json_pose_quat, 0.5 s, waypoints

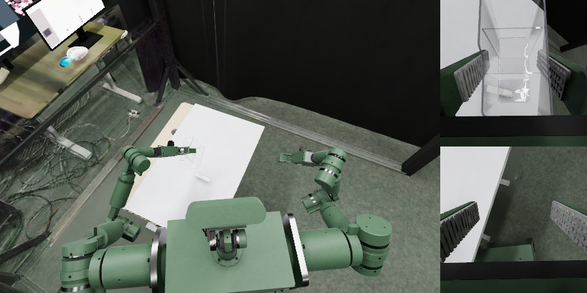R 408 -317 278, 44 17 -88, -13 -96 -25, 85. L 548 136 198, 38 -60 -70, -25 -80 55, 60. Camera -113 14 1265, 54 -3 -84, -8 -100 -2
{"right": {"position": [0.408, -0.317, 0.278], "rotation": [0.108, -0.965, 0.094, -0.219], "gripper": 0.085}, "left": {"position": [0.548, 0.136, 0.198], "rotation": [0.313, 0.920, -0.060, 0.229], "gripper": 0.060}}

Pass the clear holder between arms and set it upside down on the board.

{"right": {"position": [0.475, -0.232, 0.353], "rotation": [0.240, -0.902, 0.195, -0.301]}, "left": {"position": [0.588, 0.065, 0.291], "rotation": [0.553, 0.812, 0.066, 0.174], "gripper": 0.046}}
